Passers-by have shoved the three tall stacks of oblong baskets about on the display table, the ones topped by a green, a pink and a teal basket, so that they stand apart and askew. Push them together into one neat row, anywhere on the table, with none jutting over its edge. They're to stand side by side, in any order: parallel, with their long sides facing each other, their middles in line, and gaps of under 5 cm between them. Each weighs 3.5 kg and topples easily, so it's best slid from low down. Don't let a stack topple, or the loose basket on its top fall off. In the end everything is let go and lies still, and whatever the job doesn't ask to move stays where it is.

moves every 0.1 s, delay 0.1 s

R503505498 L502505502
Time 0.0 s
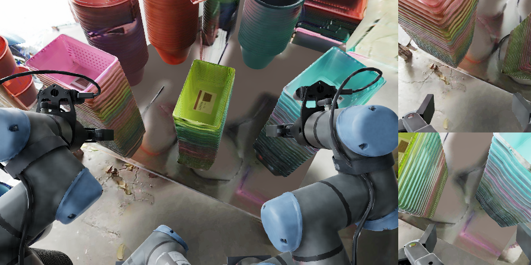C562 R563644328499588548600500503088 L431644323499589546600500503087

R507509496501500500500 L503510505499502500500
R516522490502499500500 L508524510498504500500
R522530485503498500500 L511534515497506500500
R529541481504498500500 L516546518497508500500
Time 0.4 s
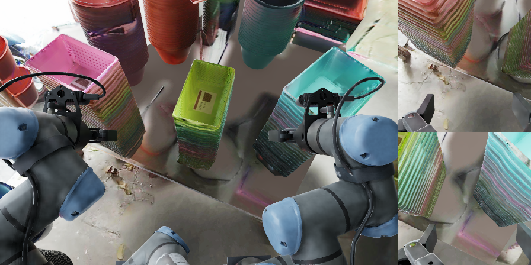C562 R568651325499587550600499504088 L433651326500590544600500499087

R532544481505498501500 L517550518497509500500
R535548481505498501500 L518554517498510500500
R536547483505497500500 L517554516498510500500
R536548485505497500500 L517555514499510500500
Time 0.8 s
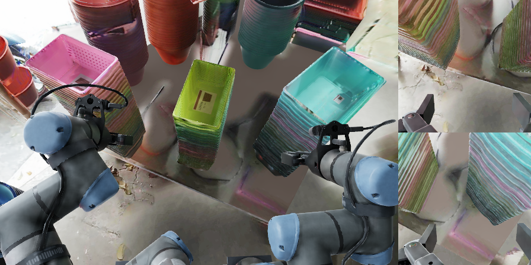C562 R578665319497584554600500506088 L438667332504591542599500488087

R537549486505497500500 L517556513499510500500
R537549489505497501500 L516556512499510500500
R537549491505497501500 L515556511499510500500
R537549494505497501500 L513556510500511500500
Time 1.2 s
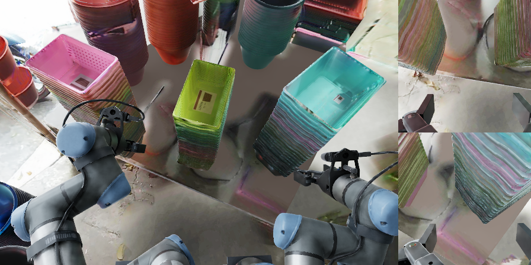C562 R592683314495580560600499510088 L444688337509591539597501476087

R538550495505497501500 L513557509501511499500
R538550499505497501500 L511558508501511499500
R538550501505497501500 L511558507501511499500
R537550505505497501500 L510558506502512499500
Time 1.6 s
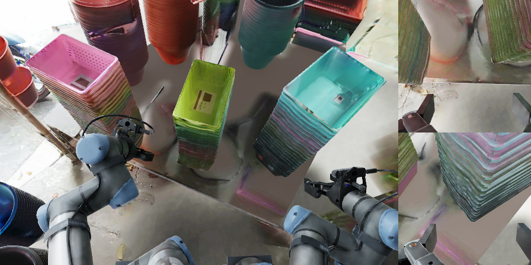C562 R606701313491576565599500514088 L448709340515591539593500463087

R537550506505497501500 L510558506502512499500
R537550509505496501500 L509558504503512498500
R537548512506496501500 L508558504503512498500
R536548516506496501500 L509558502503512497500
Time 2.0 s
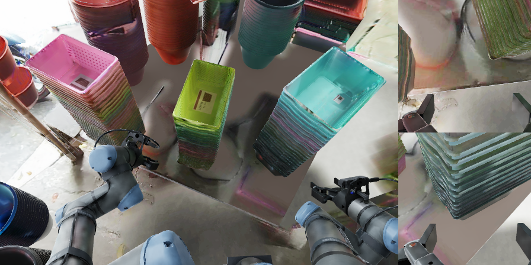C562 R619719315488571569598500518088 L452730342522589539586500449087

R535548518506497501500 L510558502503512498500
R534548521505497501500 L512558499504512497500
R534548522505497501500 L514557498505512496500
R532548525505497501500 L519556496505512495500
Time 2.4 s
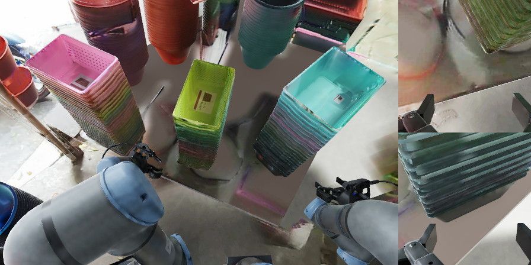C562 R632737322484566574598500522088 L456751343531587539577500437087

R531547527505497502500 L522554495506512494500
R528546531505497502500 L529551492506512493500
R527546532505497502500 L533547491506511493500
R524546534506497501500 L541541489506510492500
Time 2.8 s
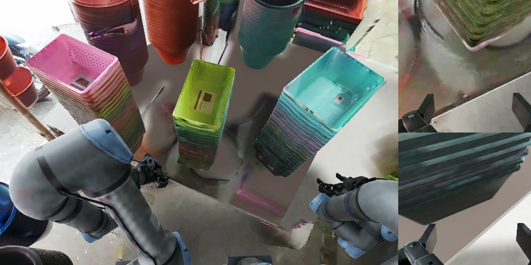C562 R644754332480561577597500526088 L464770341544581540567500426087

R524545536506497501500 L545536488507509492500
R522544539505498502500 L550530487507508491500
R519543541505498502500 L552525487506507491500
R517543543505498502500 L555520488505506491500
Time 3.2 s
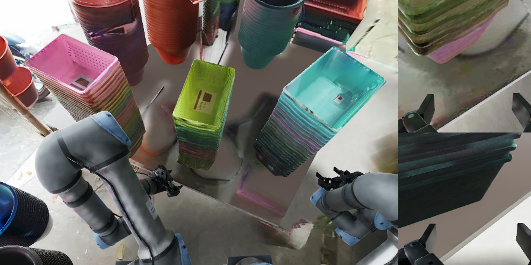C562 R653770346476555580596500529088 L481783336556572541558500419087

R516542543505498502500 L556517488505506491500
R513538541504498502500 L553513490505505492500
R510534539504498502500 L549510492505504492500
R506524528503498501500 L535506495503502495500
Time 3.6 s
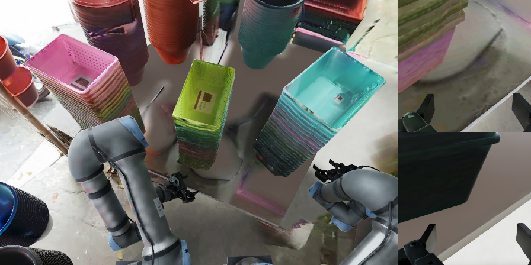C562 R659785361473549583595500531088 L500789332566563541552500415087

R504516519 L524504496502501496500
R501507507 L510501498
R500504504 L505501499
hold
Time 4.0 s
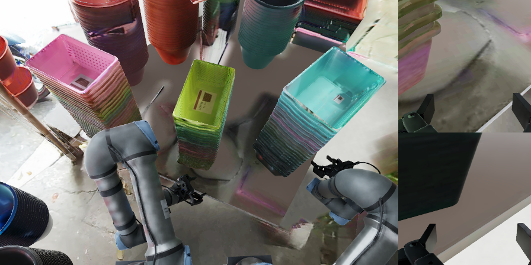C562 R660790368472547583595500532088 L508790331570559541551500414087

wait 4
R498501503 L501501502
R495501505 L501501505
R491502510 L503502510
R488502512 L503502514
R486503514501500500500 L503502516
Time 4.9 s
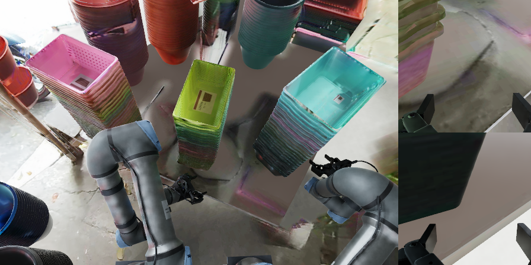C562 R658791370472547583595500532088 L509791333570559541551500414087

R486502514 L503502516
R488502512 L503502514
R490502510 L502501511
R494501506 L501500507
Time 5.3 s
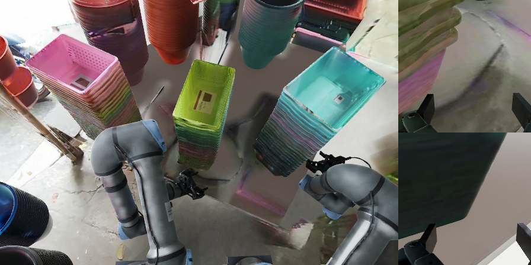C562 R653792375472547584595500532088 L510792338570559541551500414087

R496500504 L500500505501500499500
R499499502 L501499503
R499498502501500500500 L500498502
R499497501 L500498501
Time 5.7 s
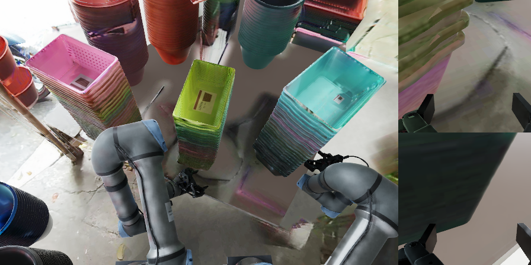C562 R652792376472547584595500532088 L511792340570558542551500414087

R499497501 L500497502
R499497501 L500496502
R499495501 L500496502
R499494502 L500496501501499500500
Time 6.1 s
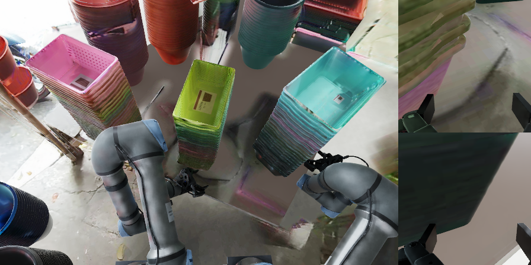C562 R652792376472546584595500532088 L511791340570558541551499414087

R499493502501500501500 L500496502
R499493503 L500495502
R499493503 L500495502
R499494502 L501494502
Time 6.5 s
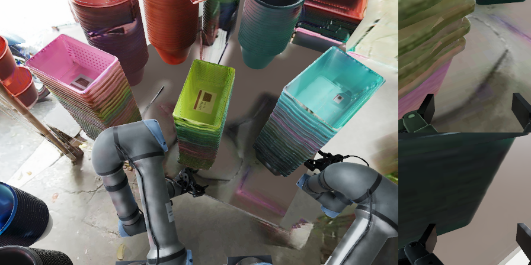C562 R652791377471546584595501532088 L511790340570558542552500415087

R499493503502499499500 L501494503501499499500
R499492504 L501495503
R499492504502498500500 L500495504
R498494504 L501496504
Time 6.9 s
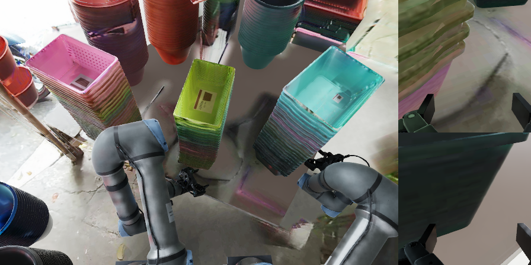C562 R652789377471545584595500532088 L511789341570557543553499415087

R497494505501498500500 L501495504
R498494505501498500500 L501495505502499500500
R497493507 L501496505
R497493507501497500500 L501496505
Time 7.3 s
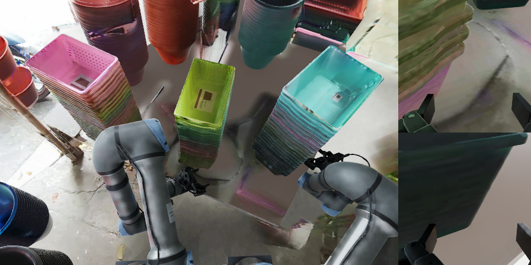C562 R651789378470545584594501534088 L512788342570557543553499415087

R497493507501497500500 L501497504
R497494507501497500500 L501496504501499500500
R497494507501497500500 L501496505
R497493507 L500496505
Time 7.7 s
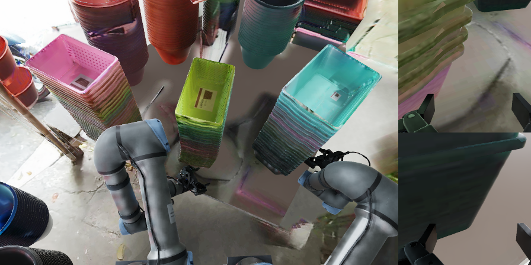C562 R650788380467544583593501537088 L512787343570556545554499416087

R497493507501497500500 L500497504501499500500
R496493507 L501496504
R496493507501497500500 L501496505
R496493506 L501496505
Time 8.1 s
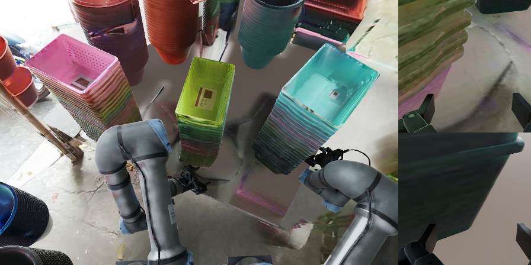C562 R649787382465544583592501539088 L513787343569556545555499416087

R497493506502497500500 L500496505501499499500
R497493507502497500500 L500496505
R496494507501497500500 L500496505
R496496506500498500500 L501496505
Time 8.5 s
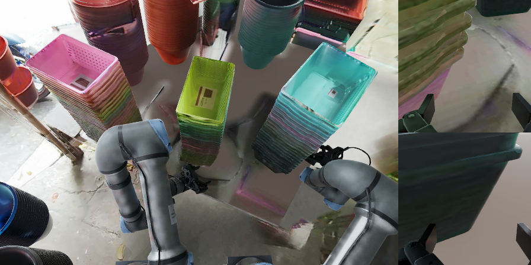C562 R649785384462543582591500541088 L513786344569555546556499417087

R495495506501498500500 L501496505
R496494506501497500500 L501496505502499500500
R495494506501497500500 L500496505
R496495506 L500496505
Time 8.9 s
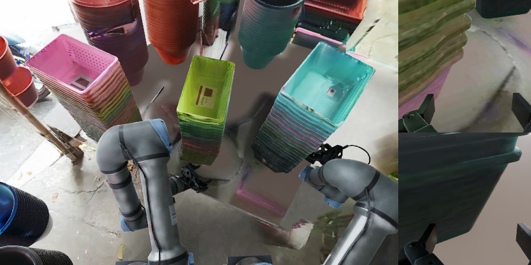C562 R648785385460543581590500544088 L514786345569555546556499417087

R495494507501498500500 L501496504
R496494507501497500500 L501496505501499500500
R496494506501497500500 L501496505
R497494505 L500496504
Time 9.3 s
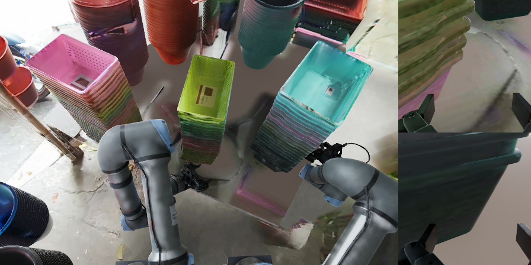C562 R647784387458543580589501546088 L514785346569555547557499418087

R498495503 L499497502
R498496502 L499497502
R499496502 L499498502
R499496502 L499498502
R499496502 L499498502
R499496502 L499498502
R499496502 L499498502
R499496502 L499498502
R499496501 L499498502
R499496501 L499498502
R499496501 L499498502
R499496502 L499498502
R498496502 L500497503
R497495503501498500500 L500496504
R497494504 L500496505501499500500
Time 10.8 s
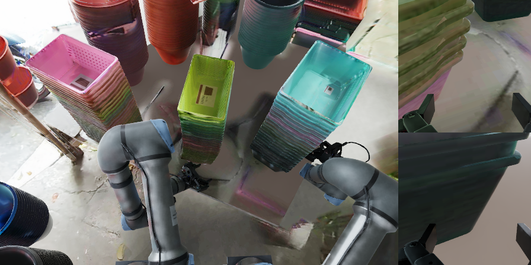C562 R646784387458543580588501547088 L514785347569555548557499418087

R496494505502497500500 L500496505
R496494506 L500495505
R495494506501497500500 L500496504501499500500
R495495505 L500495505
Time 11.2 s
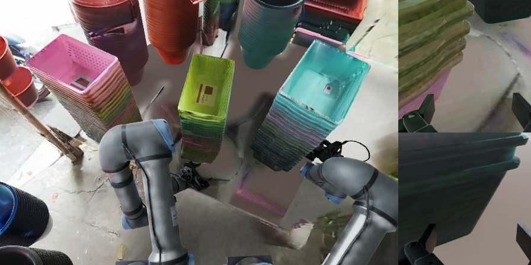C562 R646783389456542579587500549088 L515784347569555548558499419087

R495495506501497500500 L500495505
R495494506 L500496505502500499500
R495494506501497501500 L500495505
R495495504 L501495505
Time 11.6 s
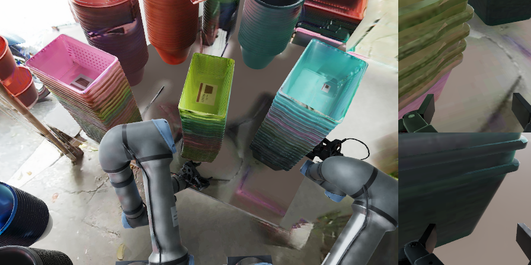C562 R645782390454542578586500551088 L515783348569554549559499419087

R494494506501497501500 L500496504
R494493506501497500500 L500496505501499500500
R495494506501497500500 L500495505
R495495505 L500495506
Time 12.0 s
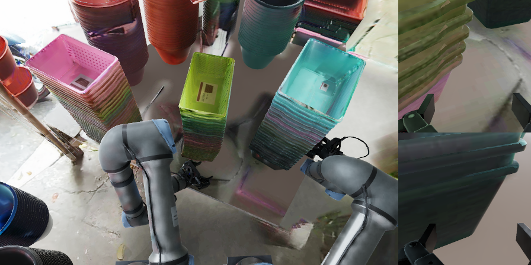C562 R643781392451541577585501553088 L515782349569553549559499419087

R495494505501498500500 L500495505
R495494505501497500500 L500495505
R495494505501497500500 L500495505502499500500
R494493506501497500500 L500495505
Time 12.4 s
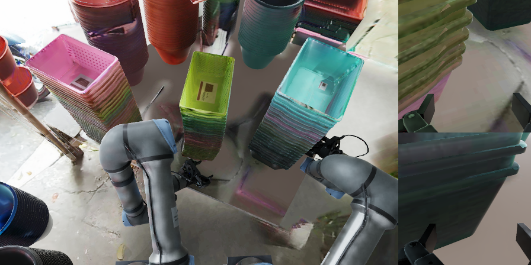C562 R642780393450541576584501555088 L515782350569553550559499420087

R494493506 L500495505
R495493506502498500500 L500497504
R495493505502498500500 L500496505
R495493505502497500500 L500495506501499500500
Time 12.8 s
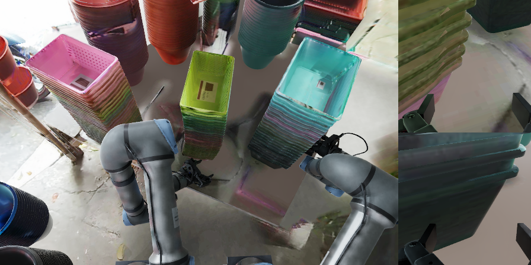C562 R641779395448541575582500557088 L516781351568553551560499420087

R494495504 L500495505
R494494505501497501500 L500495505
R494494505 L499494505
R495493505 L499495506502499500500
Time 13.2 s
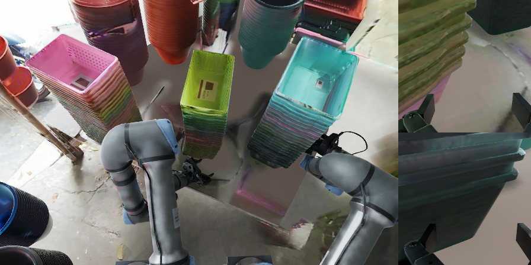C562 R640778396446540574581500559088 L516780352568553551561499420087

R495494505501498500500 L499495505
R495493505 L500502503
R495493505501497500500 L500509499
R494493505 L500518502
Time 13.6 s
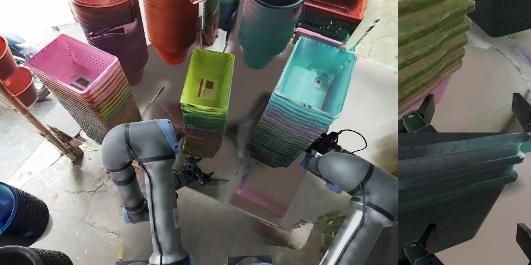C562 R638778397445539573580500560088 L516780353568552552561500421087

R494493505501497500500 L500524504500500499500
R494493505 L501525507
R495493505501497500500 L502523506
R495493505 L501515505
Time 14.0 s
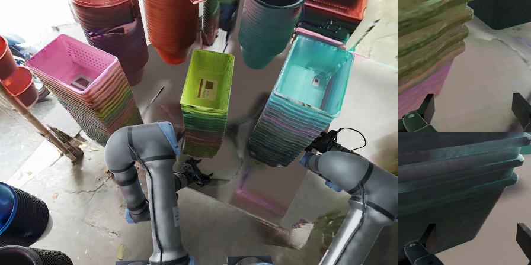C562 R637777398443539572578500562088 L516788355568551552561500421087

R494492505501497501500 L501510504
R494492505 L501503503501500500500
R494492505501497501500 L501501502
R494492505 L500498501
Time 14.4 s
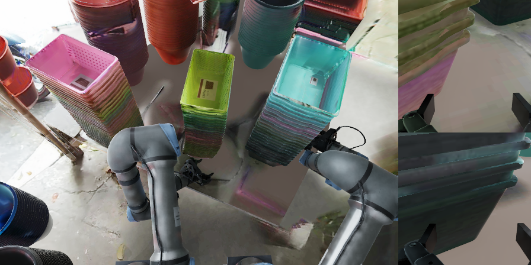C562 R635776399441539571577501564088 L517791356568551553561500421087

R494492505501497500500 L500497500
R493492505 L500496500
R493493505501497500500 L500496501500499499500
R493492505 L500496502
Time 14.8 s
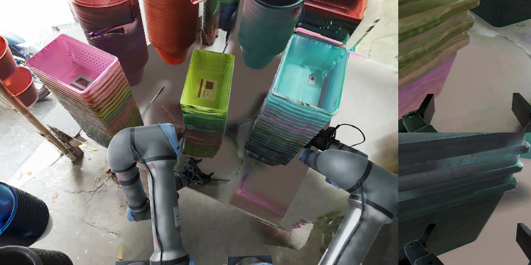C562 R634775400439539569575501566088 L517791356568551553561500421087

R493493505502497500500 L500496502
R493493505 L500496501
R493493505501497500500 L500495502
R493495504 L500495502
